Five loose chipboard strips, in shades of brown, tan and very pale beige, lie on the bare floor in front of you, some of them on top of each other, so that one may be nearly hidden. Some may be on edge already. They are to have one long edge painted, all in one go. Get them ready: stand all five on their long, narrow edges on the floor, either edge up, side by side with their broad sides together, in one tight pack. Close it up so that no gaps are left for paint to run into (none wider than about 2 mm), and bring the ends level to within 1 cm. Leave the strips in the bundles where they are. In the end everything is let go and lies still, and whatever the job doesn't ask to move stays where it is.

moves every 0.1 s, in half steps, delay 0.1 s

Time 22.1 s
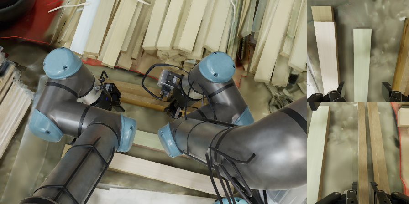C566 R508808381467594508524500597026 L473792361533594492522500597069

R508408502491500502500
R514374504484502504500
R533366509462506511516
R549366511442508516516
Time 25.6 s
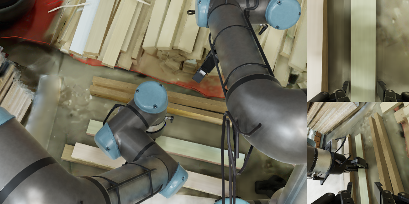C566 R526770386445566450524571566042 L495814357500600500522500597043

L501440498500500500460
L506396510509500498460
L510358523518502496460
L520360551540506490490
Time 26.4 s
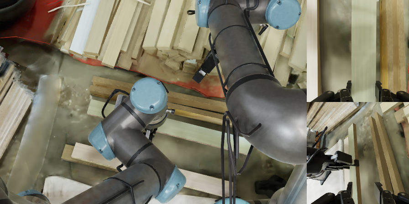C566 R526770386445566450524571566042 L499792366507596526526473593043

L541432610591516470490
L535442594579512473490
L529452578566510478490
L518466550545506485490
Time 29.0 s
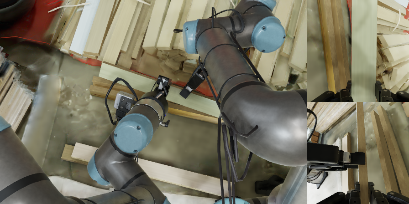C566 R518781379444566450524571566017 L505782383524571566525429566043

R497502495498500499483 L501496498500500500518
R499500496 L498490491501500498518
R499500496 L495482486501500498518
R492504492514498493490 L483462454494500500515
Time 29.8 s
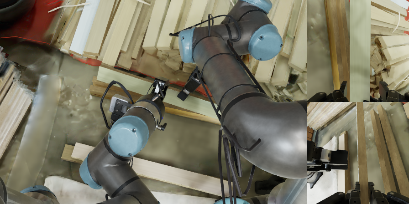C566 R515782377450575458526560576017 L501776373523576560526435572061

R454516478595486471490 L408542333409496515507
R452534477596486474490 L404550332403494514500
R454550479595486476490 L404552330401492513500
R465584484573490482490 L416546349413492510500
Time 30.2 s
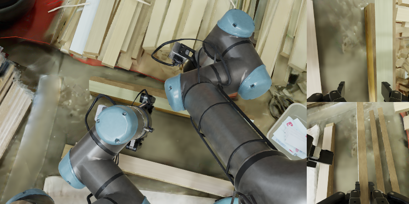C566 R510786374462592487525523594017 L490781354517594528527468591068

R474612489553494489490 L429540369424492507500
R485616494531496494490 L452526409447492505500
R493614496517498498490 L470516442466494503500
R499592496509500498490 L483510469481496501500
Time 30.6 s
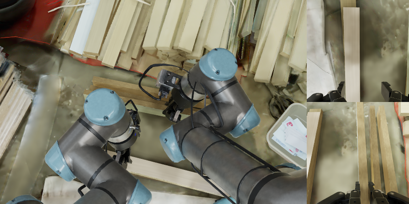C566 R507798373467594506523502597017 L483786340514599501525496597068

R501572496 L492506483489498501500
R501548496 L496504493
R501528498 L497504495
R501518498500500500514 L499502498
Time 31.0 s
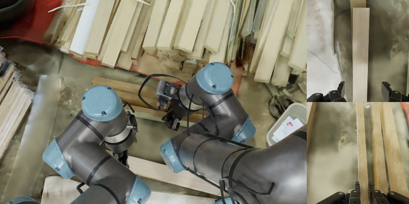C566 R507806373467594508523500597017 L482786338514599497524500597068

R500512500500500500510
R500506500500500500510
R500500500500500500510
R501474498
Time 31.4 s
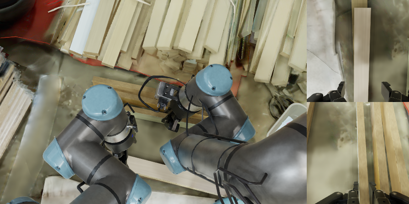C566 R507808373467594508523500597025 L482786338513599496524501597068

R501448498
R507406504491502502500
R514374510484502504500
R535366524462506511515
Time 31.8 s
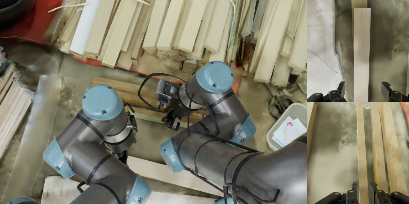C566 R507801373467594506523502597027 L482786338513599496524501597068

R553366535442510516515
R567376545426514522515
R575384551414516527515
R581392554411518530500 L501522498504500509500
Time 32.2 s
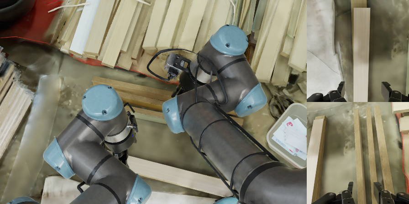C566 R513786377461591484526527593042 L482786338513599496524500597068

R582396557411518532500 L502546499506500518500
R571410552422516529500 L502562499506500524500
R562422545433514526500 L502574499507500527500
R543446532454510519500 L501558498505500522500
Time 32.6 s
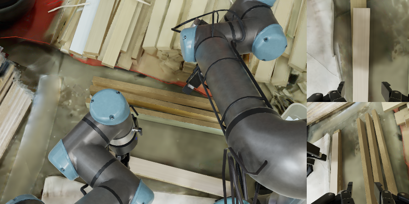C566 R522774383449575458526560575042 L482791338506600499524500597068

R528464520470508511500 L501540498502500515500
R516480510484504506500 L499524498502500509500
R509490506493502502500 L499512498
R505496503 L499508498
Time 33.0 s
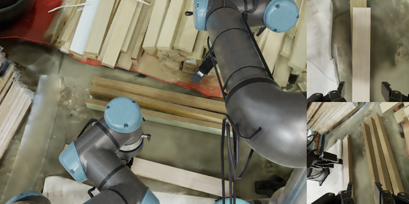C566 R525770386445567450525570567042 L482796338500600500524500597068

L499504498
L499504498
hold
hold
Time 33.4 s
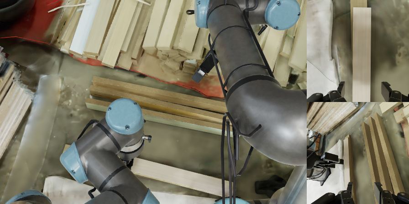C566 R526770386445567450525571566042 L482796338500600500524500597068

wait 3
L515522498
L531546494
L535566493
L533576492
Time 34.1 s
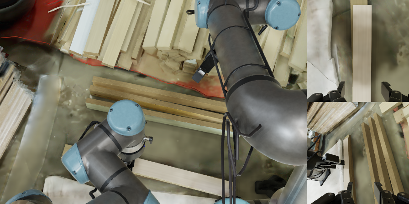C566 R526770386445567450525570566042 L483799338500600500524500597068

L522572494
L514566495
L507548498
L502532499
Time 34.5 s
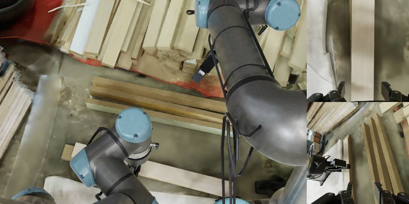C566 R526770386445567450525570566042 L487808337500600500524500597068

L502516499500500500460
L501504498500500500460
L501500498500500500460
L500498500
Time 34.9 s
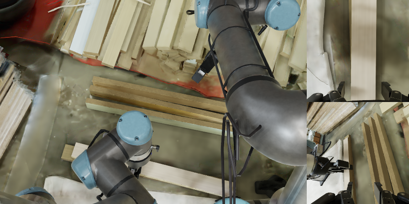C566 R526770386445567450525570566042 L487810337500600500524500597061

L500468500500500500460
L500438500500500500460
L508396519509502498460
L515362537516504496460
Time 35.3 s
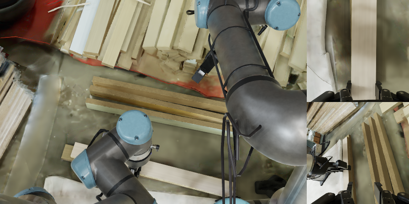C566 R526770386445567450525570566042 L487807337500600500524500597043

L533366585538506489490
L549380627558510484490
L562406663576512479490
L572424689588514474490
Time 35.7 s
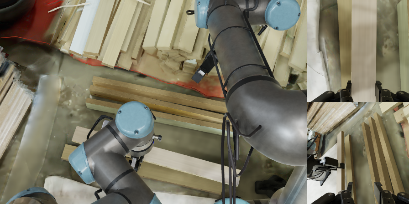C566 R526770386445567450525570566042 L491792347504598517527483595043

L576438696591514470490
L574448697591514470490
L563456670579512473490
L551462644568510477490
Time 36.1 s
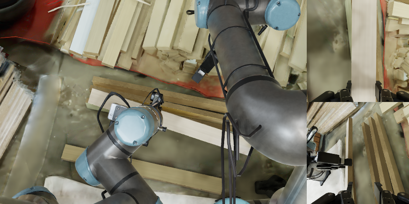C566 R526770386445567450525570566042 L501785371518584551528446580043

L532474597548506484490
L517482560530504489490
L508490533516502494490
L502494517507500498490
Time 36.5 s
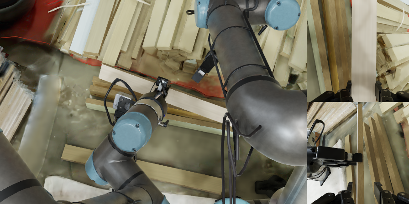C566 R526770386445567450525570566042 L505782382525572565526430567043

L500496508
L499496504
L499496504
L501496502
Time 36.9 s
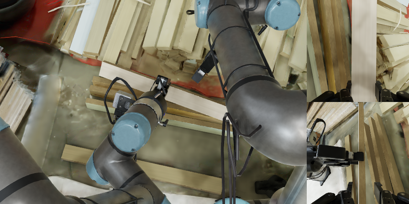C566 R526770386445567450525570566042 L505782383525571566525430566043

hold
hold
hold
hold
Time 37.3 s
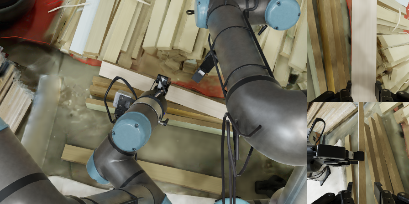C566 R526770386445567450525570566042 L505782384525571566525430566043

hold
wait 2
R487516488498500501500
R473534476
R462546465
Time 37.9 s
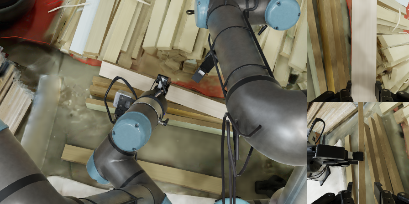C566 R525771385444567450525571566042 L505782383525571566525430566043

R455556459
R457552460
R460546463
R470536471499500502460
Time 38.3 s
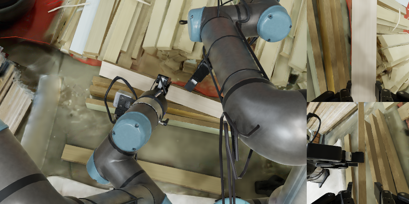C566 R520777381444566450525571566042 L505781383525571566525430566043

R477526479499500502460
R485516486499500502460
R492508492
R495504495500502500473
